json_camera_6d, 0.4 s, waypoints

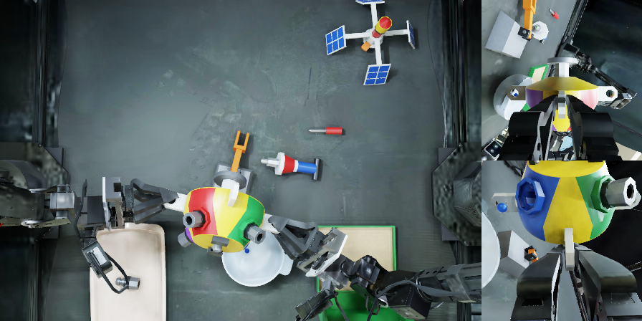R 57 107 759, -87 -50 5, 20 -44 -87, 8. L -116 64 741, 97 -2 24, 21 -44 -87, 8. Camera 907, -1 -8 -100
{"right": {"position": [0.057, 0.107, 0.759], "rotation": [-0.454, 0.749, -0.483, 0.205, -0.440, -0.874], "gripper": 0.008}, "left": {"position": [-0.116, 0.064, 0.741], "rotation": [-0.120, -0.897, 0.425, 0.211, -0.442, -0.872], "gripper": 0.008}}

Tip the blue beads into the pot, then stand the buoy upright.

{"right": {"position": [0.059, 0.113, 0.755], "rotation": [-0.470, 0.803, -0.365, 0.204, -0.304, -0.931], "gripper": 0.000}, "left": {"position": [-0.114, 0.069, 0.732], "rotation": [-0.093, -0.952, 0.291, 0.196, -0.304, -0.932], "gripper": 0.000}}
